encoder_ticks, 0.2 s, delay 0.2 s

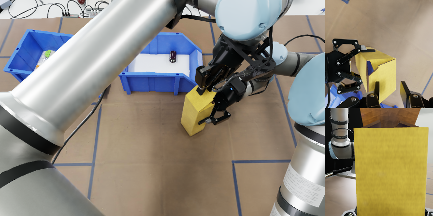R joints 80 -47 91 -43 -40 180, 448 -107 117, -50 87 1, 87 50 0, 68. L joints -129 -127 -49 -112 98 110, 454 -119 268, -16 28 -95, -47 82 32, 33. Camera 152 2 771, 44 -1 -90, -2 -100 0
2959,1509,3087,1554,1588,4091,68,580,607,1492,773,3159,3299,33

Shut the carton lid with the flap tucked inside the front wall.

2959,1509,3087,1554,1588,4091,50,564,496,1635,664,3181,3274,34
